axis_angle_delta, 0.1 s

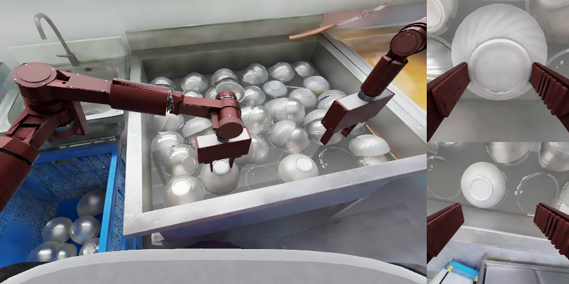R 461 -378 86, 0 0 -100, 40 -92 0, 76. L 425 -24 -38, 0 1 -100, 24 -97 -1, 63. Base. Camera 63 5 582, 60 0 -80, 0 -100 1

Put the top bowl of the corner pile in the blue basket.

right position: 0.0 0.0 0.0; rotation: -0.79 -0.61 -0.05 0.1
left position: -0.3 0.1 0.6; rotation: 0.77 0.63 0.09 0.1; gripper: 5.0
